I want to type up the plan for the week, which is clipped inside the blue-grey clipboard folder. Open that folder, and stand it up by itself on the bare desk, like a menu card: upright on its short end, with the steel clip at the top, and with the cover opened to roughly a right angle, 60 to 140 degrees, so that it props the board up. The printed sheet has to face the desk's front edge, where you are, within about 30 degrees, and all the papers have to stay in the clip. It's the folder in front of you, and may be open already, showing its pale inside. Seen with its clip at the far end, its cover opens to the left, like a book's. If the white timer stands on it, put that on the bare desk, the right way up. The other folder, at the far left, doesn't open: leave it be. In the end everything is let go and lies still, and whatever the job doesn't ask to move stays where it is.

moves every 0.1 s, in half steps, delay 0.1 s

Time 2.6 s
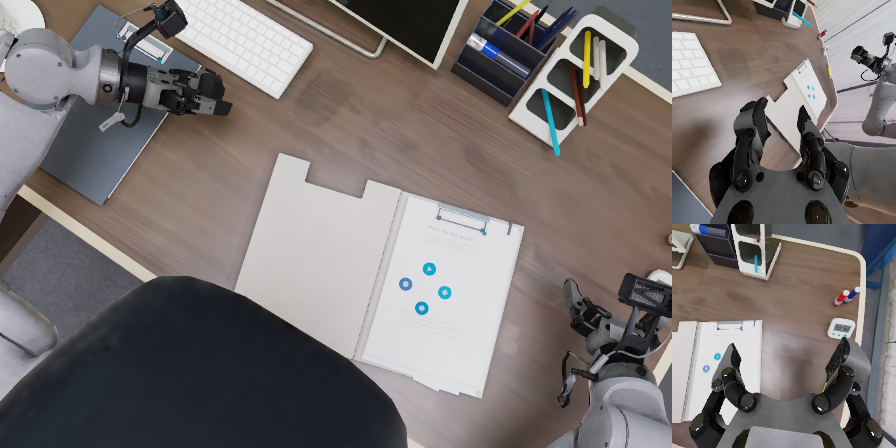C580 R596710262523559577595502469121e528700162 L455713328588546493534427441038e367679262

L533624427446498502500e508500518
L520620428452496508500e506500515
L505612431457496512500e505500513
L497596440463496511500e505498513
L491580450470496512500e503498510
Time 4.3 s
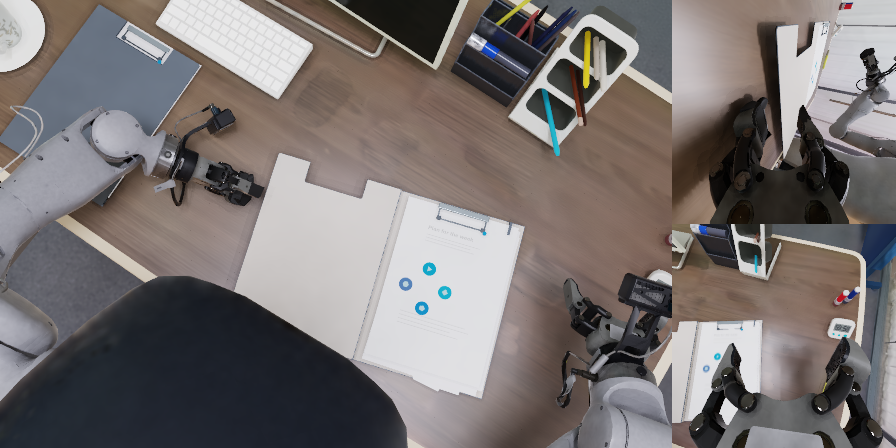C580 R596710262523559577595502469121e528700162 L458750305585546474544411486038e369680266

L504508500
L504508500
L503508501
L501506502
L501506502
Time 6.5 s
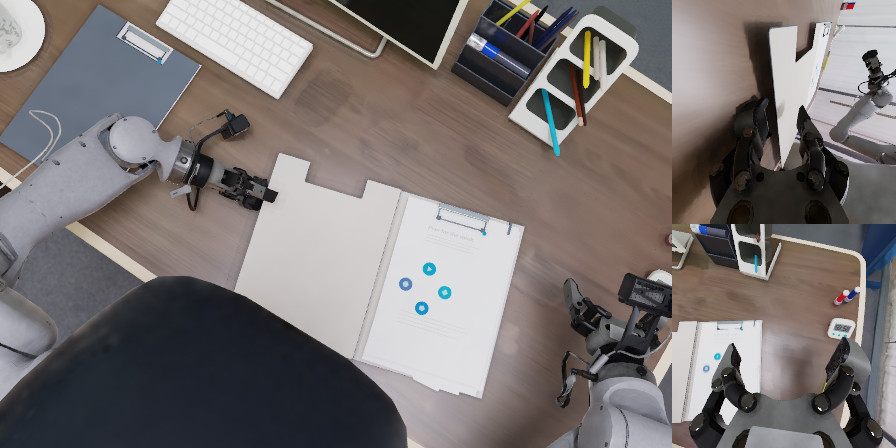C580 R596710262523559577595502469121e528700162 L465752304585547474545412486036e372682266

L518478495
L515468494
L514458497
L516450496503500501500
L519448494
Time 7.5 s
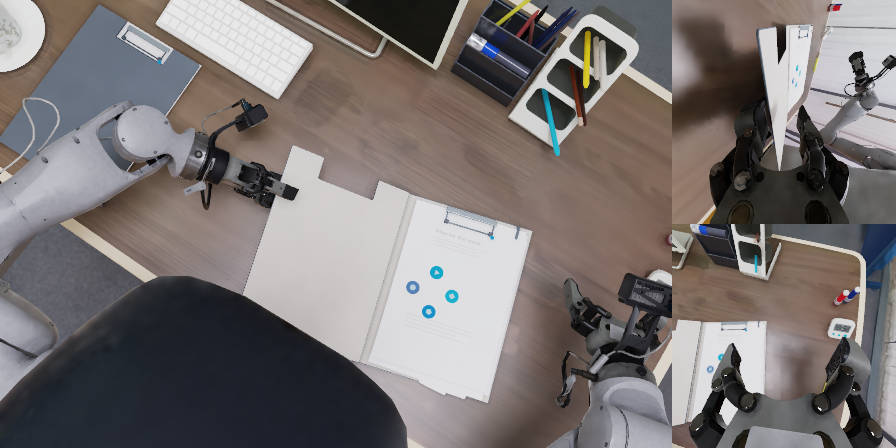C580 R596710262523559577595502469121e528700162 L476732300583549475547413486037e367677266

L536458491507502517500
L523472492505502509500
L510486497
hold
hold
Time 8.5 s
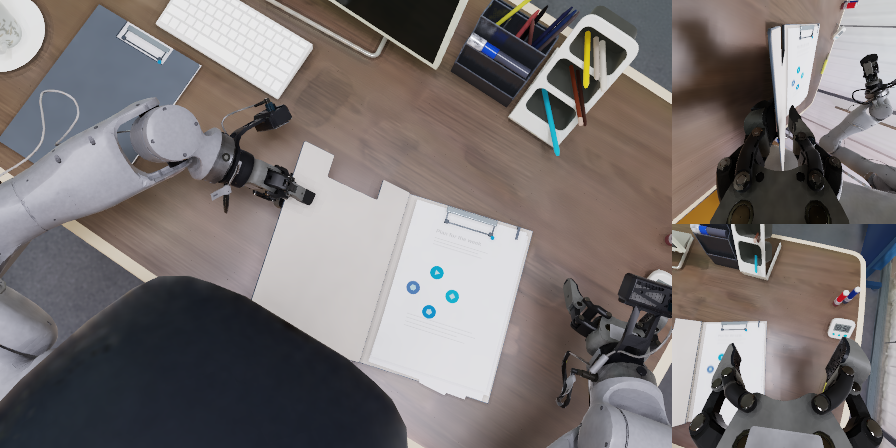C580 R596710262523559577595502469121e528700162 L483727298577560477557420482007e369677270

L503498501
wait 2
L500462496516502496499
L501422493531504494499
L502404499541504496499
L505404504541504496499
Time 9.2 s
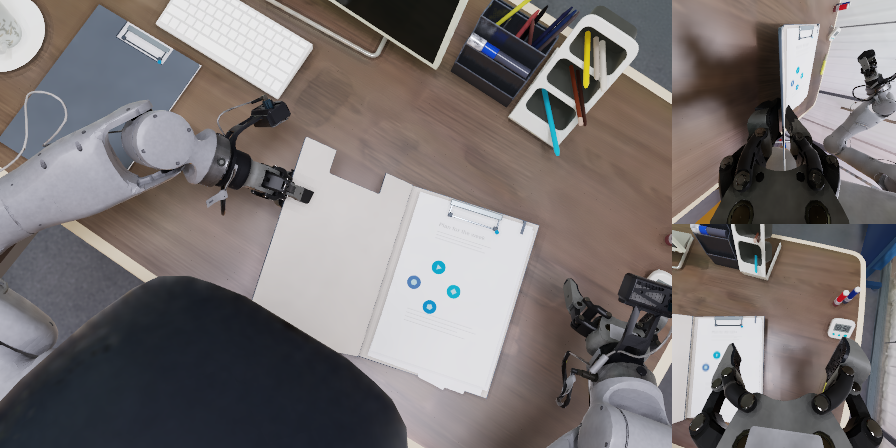C580 R596710262523559577595502469121e528700162 L484718297577562485556423470003e366674270

L508410510540506498499
L510414518540506498499
L510418526542504497499
L510422531543502499499
L508430535540504498499
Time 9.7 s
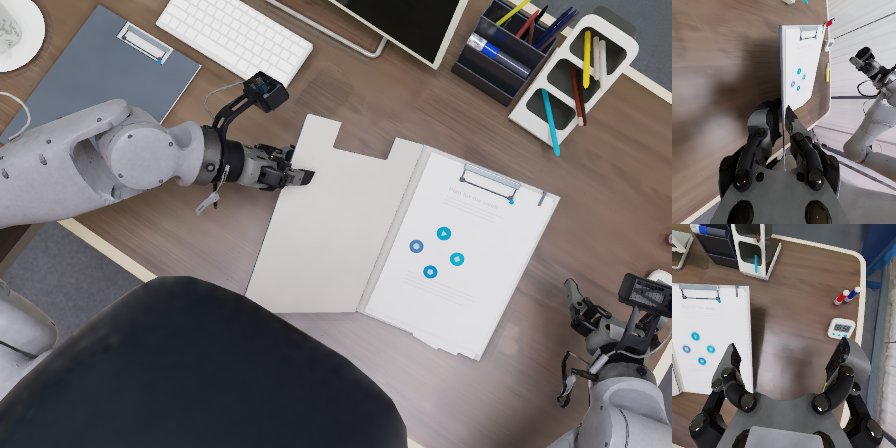C580 R596710262523559577595502469121e528700162 L485698301577563504554438443003e361666274

L505436538539504497499
L496446548541502496499
L490452549542504493499
L477472554537506489499
L468488559535508485499
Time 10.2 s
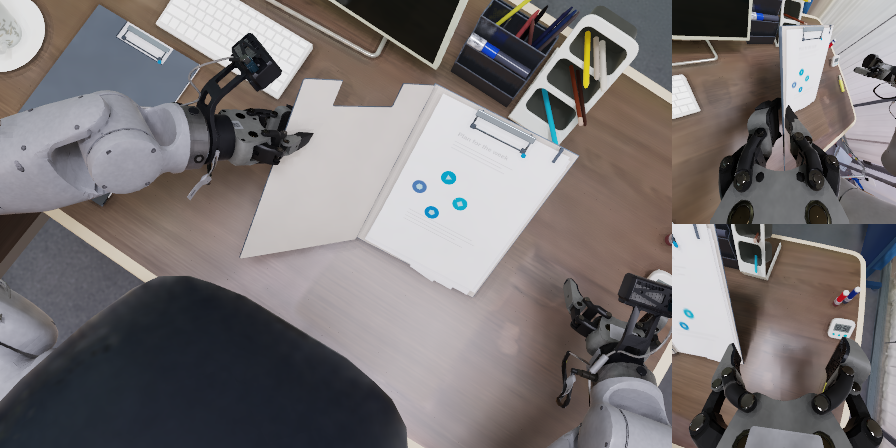C580 R596710262523559577595502469121e528700162 L484684312581555523549460423003e358660276

L455506559532506483499
L448514551531508481499
L445524508527504483499
L445530471524498482499
L463524457516500487499
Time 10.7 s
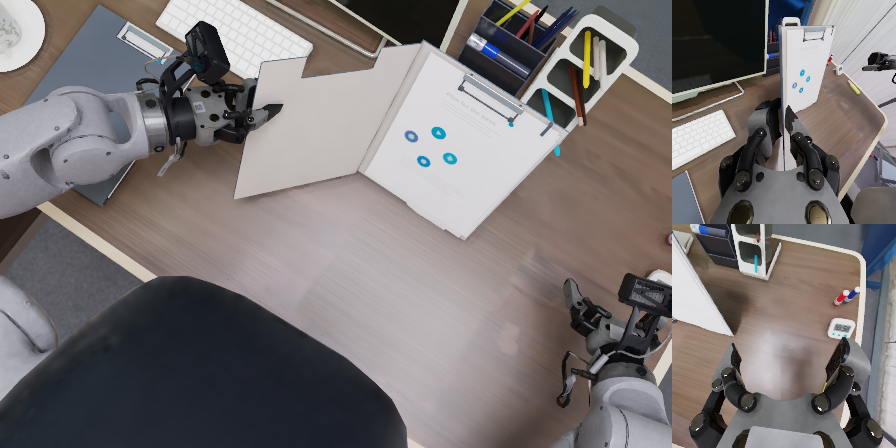C580 R596710262523559577595502469121e528700162 L474686321590532530538479410003e350656263

L471522452513496491499
L475520443518492490499
L474526437517490489499
L486524433514484492499
L495524428511478494499
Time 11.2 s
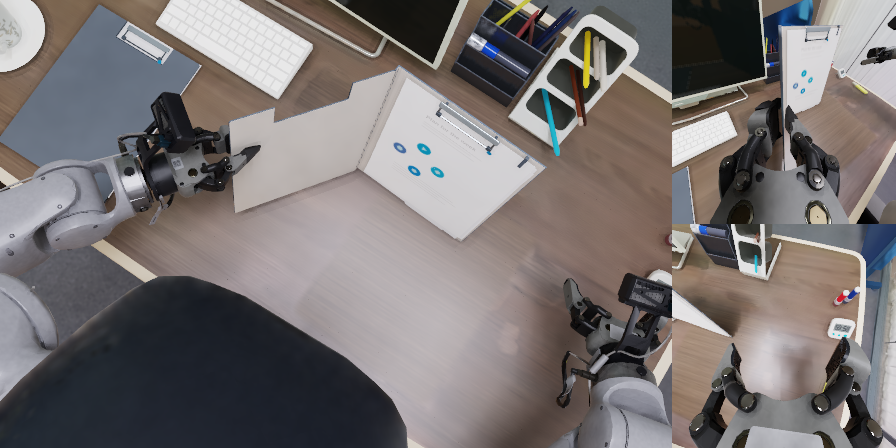C580 R596710262523559577595502469121e528700162 L466691307589516543544492411003e348658239

L499520432509482495499
L505522434508480493499
L508522436509478495499
L508522441504480495499
L505516463501490497499
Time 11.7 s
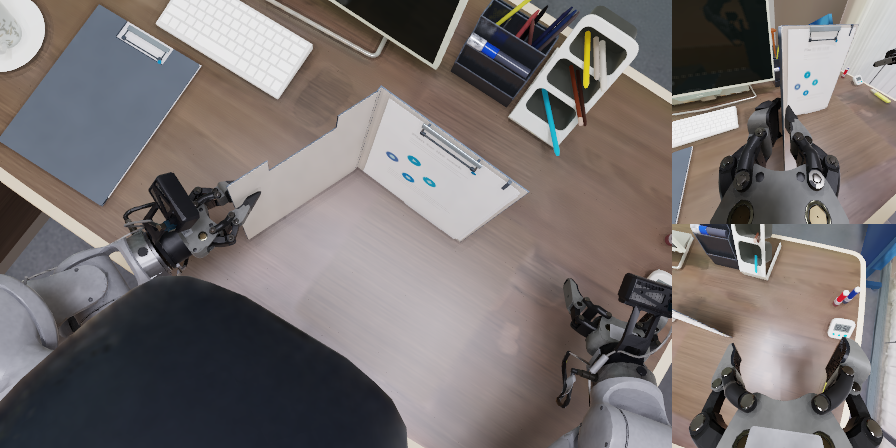C580 R596710262523559577595502469121e528700162 L467695293580507559559498419003e351659222

L504516470501492497499
L503516473505490497499
L502516471504490495499
L502514478503494496499
L502512483501494497499
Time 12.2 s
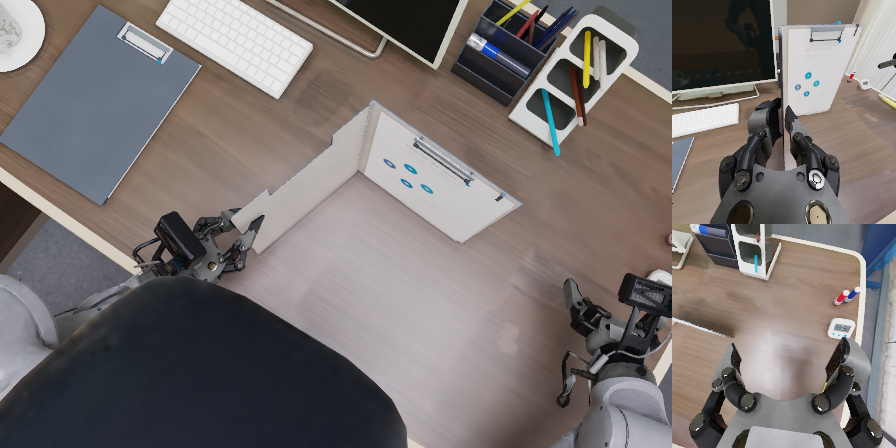C580 R596710262523559577595502469121e528700162 L468698286575502566566499425003e355661214

L503510485
L502510487500496500499
L502510487502496499499
L500510488
L500510488500498500499
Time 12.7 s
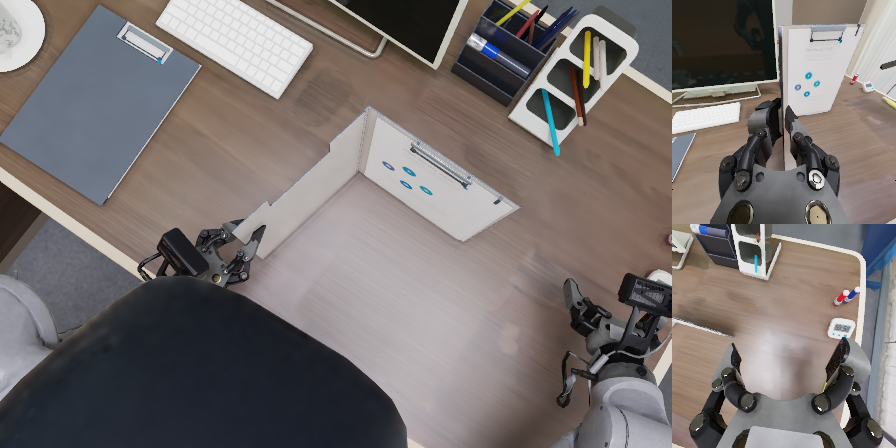C580 R596710262523559577595502469121e528700162 L468699283573499569569500427003e358662211

L501508490500498500499
L501506493
L501506497
L501506497
L501506497
L501506497
L501506497
L501506497
L499504498
L499504498500500500529
L499504498500500500529
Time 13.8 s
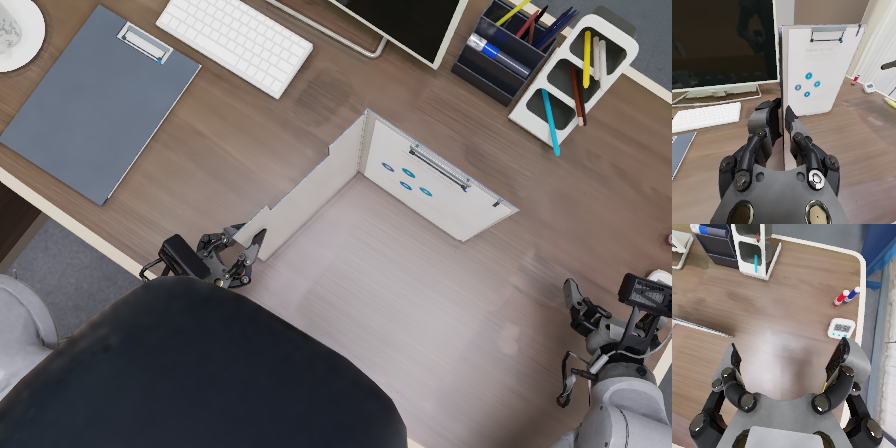C580 R596710262523559577595502469121e528700162 L468700282572499570570500428009e359662210

L499502498500500500521
L500496500500500500505
hold
hold
hold
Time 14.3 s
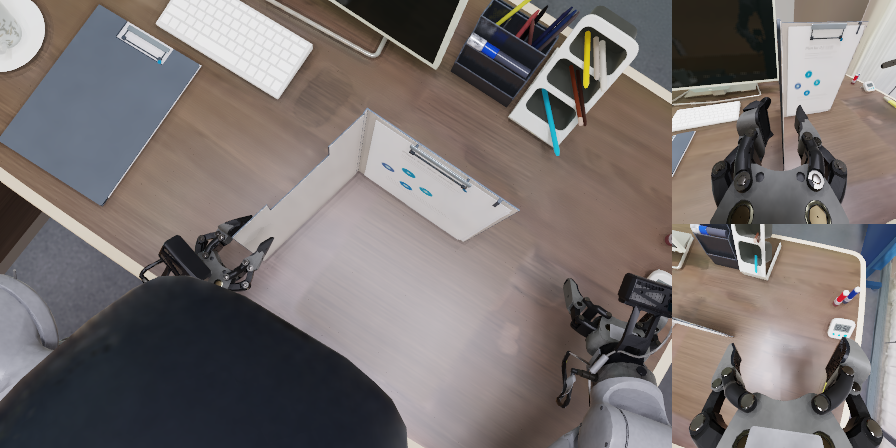C580 R596710262523559577595502469121e528700162 L468700281572499570570500428030e358661210

L478496480500500500524
L461494462500500500524
L456498458498500501515
L476500477
L481494483
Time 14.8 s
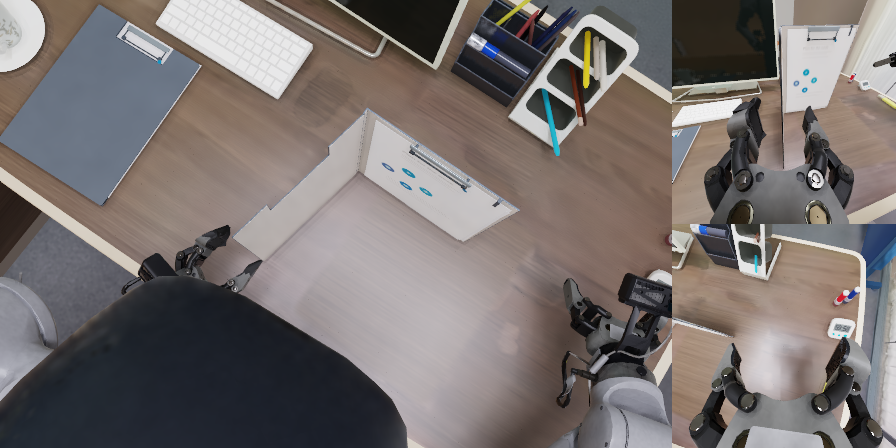C580 R596710262523559577595502469121e528700162 L462700275572499570570500428054e355654209

L479486482
L478488480
L482490485
L485492490
L489494492
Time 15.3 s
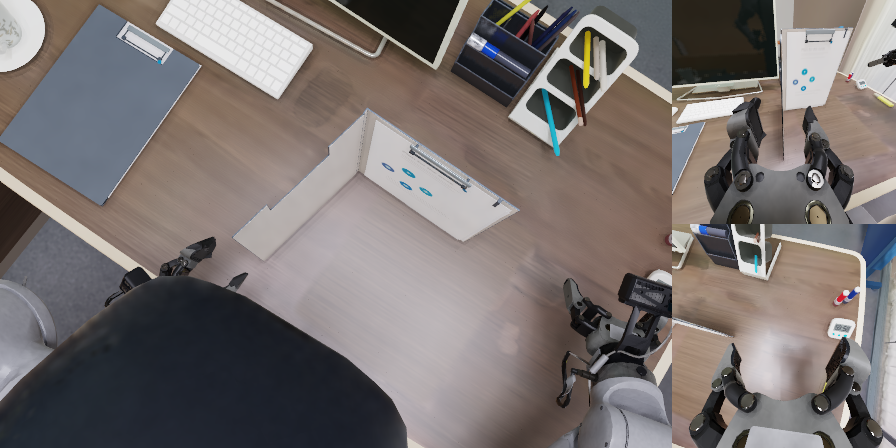C580 R596710262523559577595502469121e528700162 L458697271572499570570500428054e352648209

L492494493
L492494493
L492494493
L493496495
L493494495e490494515
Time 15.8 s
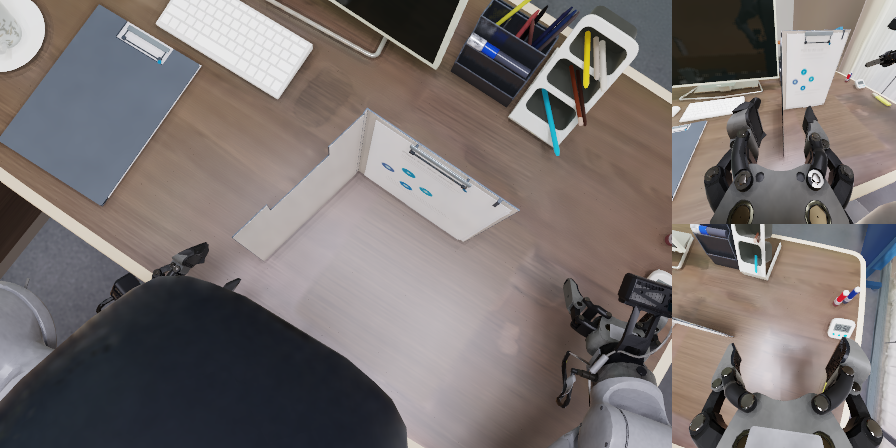C580 R596710262523559577595502469121e528700162 L455696269572499570570500428054e351645209

L495496498e491498516
hold
hold
hold
hold
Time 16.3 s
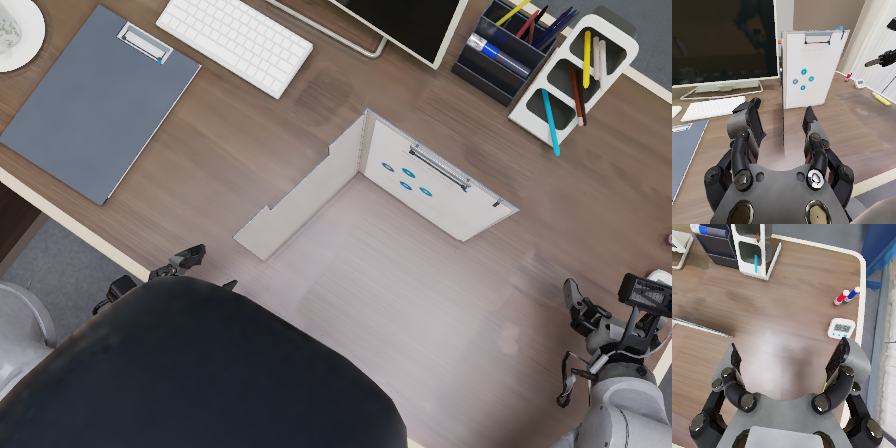C580 R596710262523559577595502469121e528700162 L455695268572499570570500428054e350644211

hold
hold
hold
hold
hold
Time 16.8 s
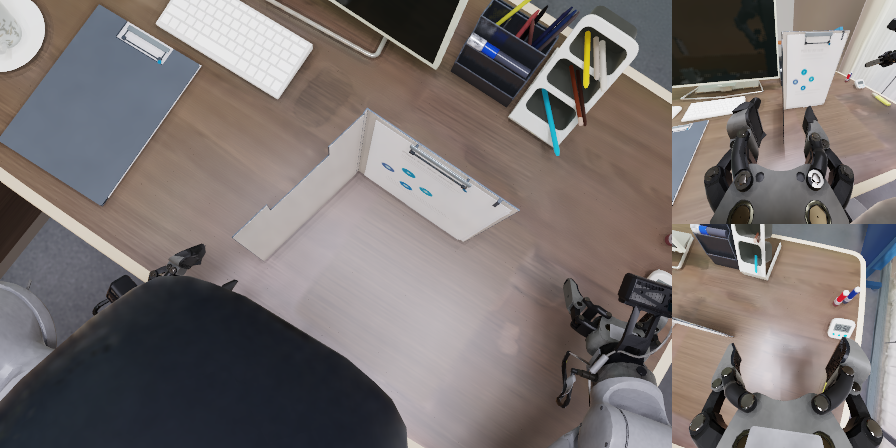C580 R596710262523559577595502469121e528700162 L455695268572499570570500428054e350644211

hold
hold
hold
hold
hold
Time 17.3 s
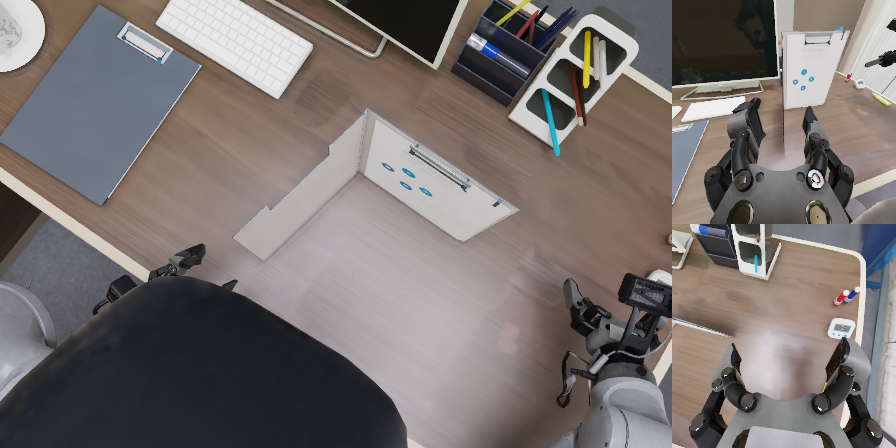C580 R596710262523559577595502469121e528700162 L455695268572499570570500428054e350644211

done
